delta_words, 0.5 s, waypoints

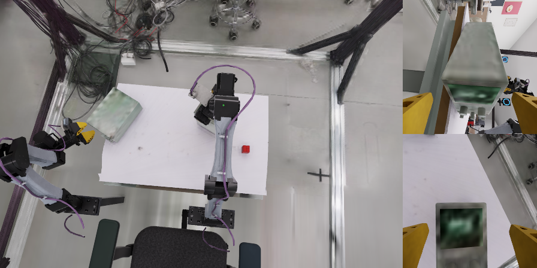R 19 820 325, -32 87 38, 55 -15 82, 93. L -543 1032 283, 79 12 60, 7 -99 10, 93. Camera 1075, 0 97 24, 100 0 0

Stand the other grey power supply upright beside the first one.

R left 7 down 13 near 2 tipnear 3 ccw 2 tipleft 2 L right 47 down 2 away 38 cw 1
